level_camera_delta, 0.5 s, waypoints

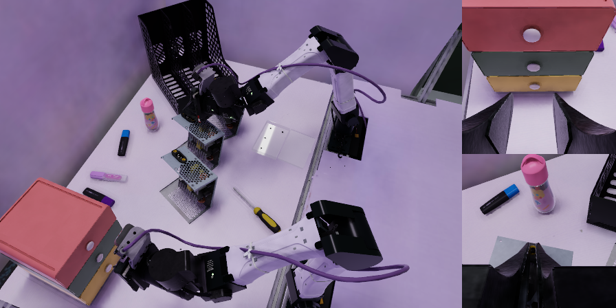R -142 774 762, -85 24 48, 52 22 82, 5. L -239 741 275, -89 18 41, 42 0 91, 38. Camera 942, 0 80 60, 100 0 0

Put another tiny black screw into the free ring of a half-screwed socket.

R500500500499500501513 L500500500500499499499
